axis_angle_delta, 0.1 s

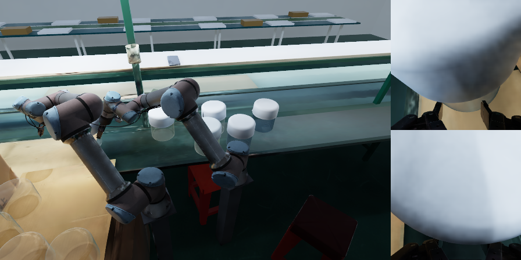R 538 414 128, 24 41 -88, 92 -37 7, 61. L 599 576 133, 3 -51 -86, -90 37 -24, 60. Camera -662 319 969, 72 -33 -61, -41 -91 0

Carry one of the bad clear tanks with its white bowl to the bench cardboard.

right position: 0.5 0.5 0.4; rotation: 0.82 -0.38 0.42 1.1; gripper: 6.0
left position: -0.1 0.4 -0.4; rotation: -0.37 0.91 0.21 0.8; gripper: 6.0
